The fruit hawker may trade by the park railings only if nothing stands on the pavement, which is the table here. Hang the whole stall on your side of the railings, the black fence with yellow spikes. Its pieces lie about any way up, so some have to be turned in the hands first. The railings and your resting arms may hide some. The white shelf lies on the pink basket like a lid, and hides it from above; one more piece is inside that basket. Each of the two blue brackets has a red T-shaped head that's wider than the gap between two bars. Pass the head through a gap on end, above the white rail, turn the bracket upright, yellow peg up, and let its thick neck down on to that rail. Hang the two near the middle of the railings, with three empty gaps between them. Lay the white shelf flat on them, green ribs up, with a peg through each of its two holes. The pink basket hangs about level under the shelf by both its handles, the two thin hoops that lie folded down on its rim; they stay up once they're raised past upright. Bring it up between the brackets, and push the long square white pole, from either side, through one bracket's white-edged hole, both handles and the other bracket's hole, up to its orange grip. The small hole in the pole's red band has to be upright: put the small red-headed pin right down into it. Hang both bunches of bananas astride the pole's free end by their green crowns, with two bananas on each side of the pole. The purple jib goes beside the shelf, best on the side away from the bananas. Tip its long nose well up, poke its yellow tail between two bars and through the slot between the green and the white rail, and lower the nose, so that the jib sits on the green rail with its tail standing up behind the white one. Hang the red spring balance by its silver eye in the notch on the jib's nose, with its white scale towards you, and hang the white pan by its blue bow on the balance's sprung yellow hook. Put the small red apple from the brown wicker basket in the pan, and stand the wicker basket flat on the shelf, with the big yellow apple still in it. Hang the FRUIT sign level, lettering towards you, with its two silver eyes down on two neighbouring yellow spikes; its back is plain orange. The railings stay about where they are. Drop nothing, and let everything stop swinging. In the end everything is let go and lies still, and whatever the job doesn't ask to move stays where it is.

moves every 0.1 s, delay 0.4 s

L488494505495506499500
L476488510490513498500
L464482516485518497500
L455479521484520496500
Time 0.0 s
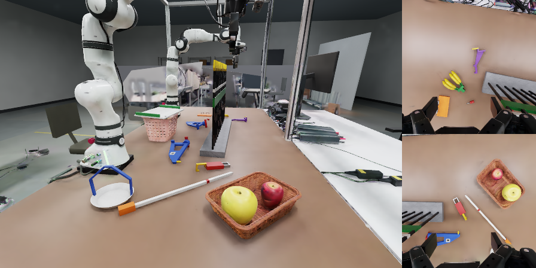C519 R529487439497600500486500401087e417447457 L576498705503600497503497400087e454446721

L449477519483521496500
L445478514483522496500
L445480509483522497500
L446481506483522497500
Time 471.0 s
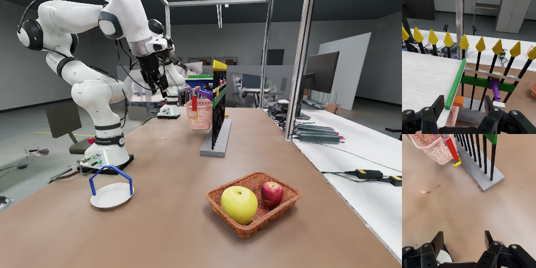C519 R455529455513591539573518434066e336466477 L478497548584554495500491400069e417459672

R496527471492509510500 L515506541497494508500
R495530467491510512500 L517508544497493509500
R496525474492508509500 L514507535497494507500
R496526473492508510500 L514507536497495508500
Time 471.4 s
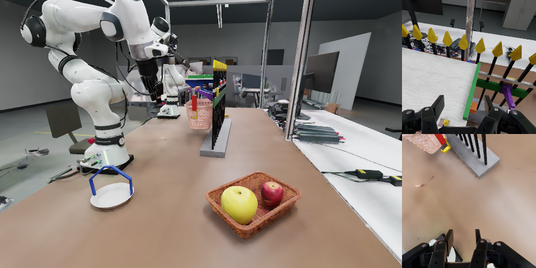C519 R453534449506594533565521427039e340462478 L483496559581559499506489401069e420453680

R495527471492508510500 L514507538496495508500
R494529467491509511500 L516508542496494509500
R495525473493507509500 L513506533496495507500
R495526473493508510500 L513504535496496508500
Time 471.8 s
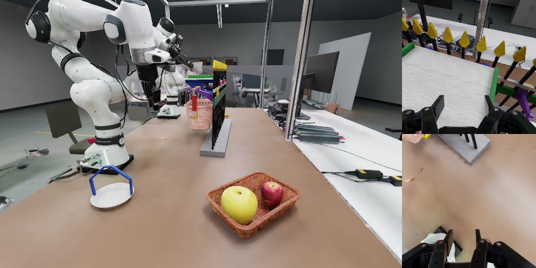C519 R451540441500597526557522420039e345459480 L488497571578563502513488402069e424449689

R494527471492509511500 L513502537495495508500
R493528468491510512500 L515501542495495508500
R495523474493507510500 L513500533496496507500
R494526470492508511500 L510499522497497505500
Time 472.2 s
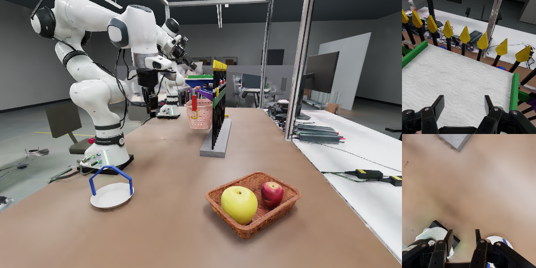C519 R449546434493598520548521415039e352455480 L492499582574567505519486403069e427445698

R493528465491510513500 L506499510497498503500
R494526466492509512500e541483484 L504499501
R494529464492510513500e547481479 L504499497
R494531461491511514500 L504498495
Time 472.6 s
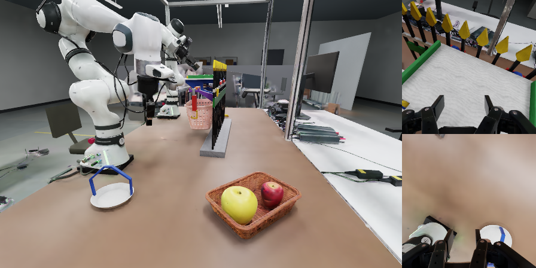C519 R447552427485598514538519409039e360451479 L495499592570571506524485404069e431443706

R495528464492510513500 L504497495
R495529464492511514500 L504497495
R496528465492510513500 L504497495
R496527466493510513500 L504497496
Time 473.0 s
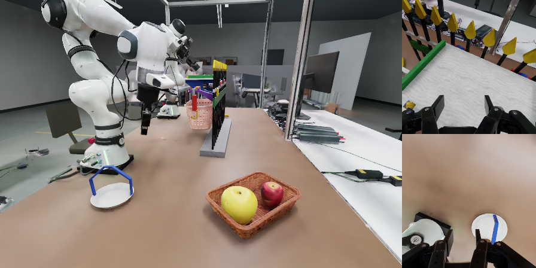C519 R445559418474596507526514404039e369447475 L495500594569572506525484404069e432443709

R498522475495507509500 L502498497
R499520478496506508500 L501498497
R499517480496505507500 L499500497
R498515481496504507500 L499501498
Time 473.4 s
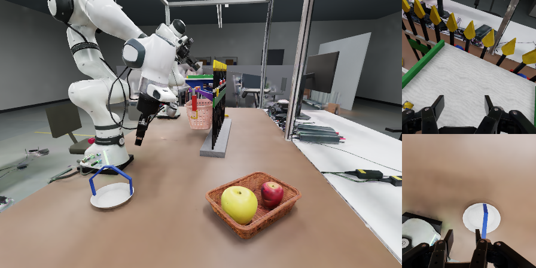C519 R442565410464593503515509402039e379444470 L495500594569572505525483405069e432443709

R498514483496504506500 L500501498
R499513485497503505500
R499513486498503504500
R499512487498502504500
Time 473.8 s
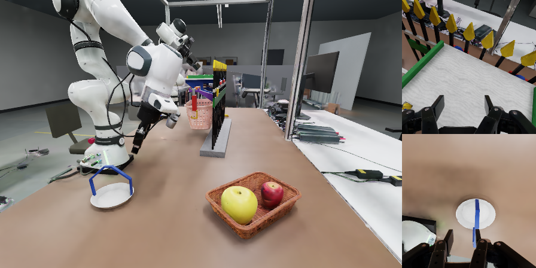C519 R442570404457590501508505400039e388443464 L496499593569573505525482405069e432443709

R499512487498502504500
R499512488498502503500
R499510491498501502500 L500500502
R500508493 L499500502
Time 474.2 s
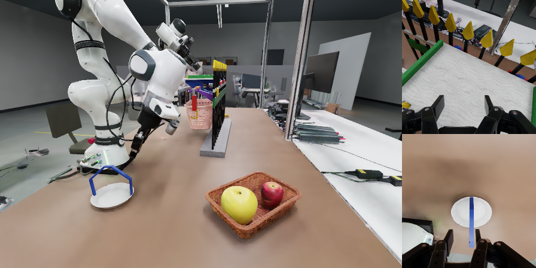C519 R441572401453588500504502400039e393443460 L496499592569572505525483405069e432443707

R500506495 L499500502
R500505496 L499500502
R500505496 L499500502
R499505497 L499500502
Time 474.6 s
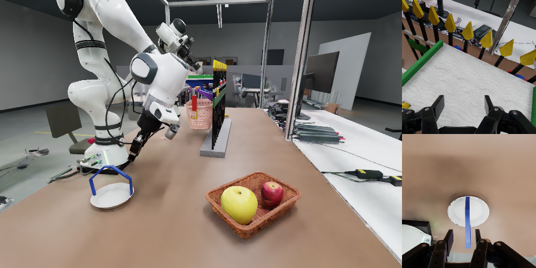C519 R441574399451587500502501400039e396443458 L496499592569572505525483405069e431443707

R499505497 L499500502
R499504498 L499500502
R500502499 L499500502
L499500502
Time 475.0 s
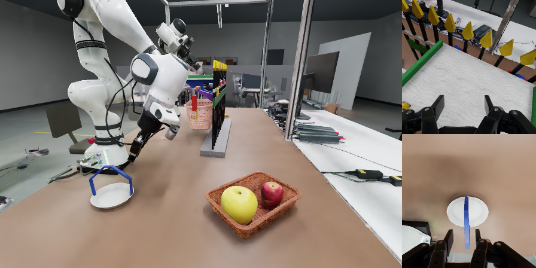C519 R441574398451587499502500400039e396443457 L496499592569572505525483405069e431443707

hold
hold
hold
hold
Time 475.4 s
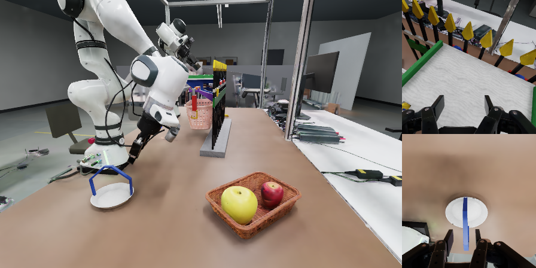C519 R440575398450587499502500400039e397443456 L496499592569572505525483405069e431443707

hold
R492511501
R485523502
R479533502
R476538504
R477536504
R479532504
R483526503
R485521503
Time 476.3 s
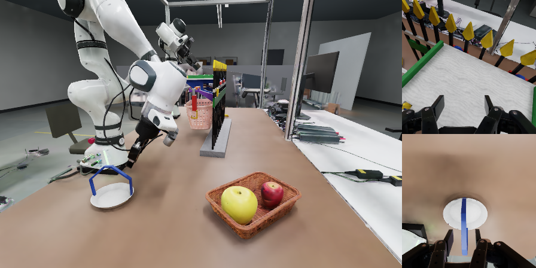C519 R437582397450587498503499400039e399443454 L496499593569572505525483405069e432443708

R489514503
R492509503
R494505502
R495503502
